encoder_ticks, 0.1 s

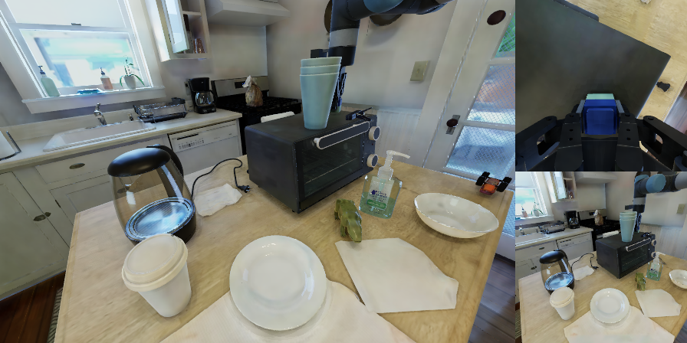R joints -205 -53 57 -94 -90 -44, 731 -199 238, 0 0 -100, 32 -95 0, 30. Camera 379 412 351, 70 -54 -47, -63 -77 -7
-289,1445,2702,973,1025,1544,30

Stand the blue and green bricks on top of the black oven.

-289,1446,2701,975,1025,1545,6
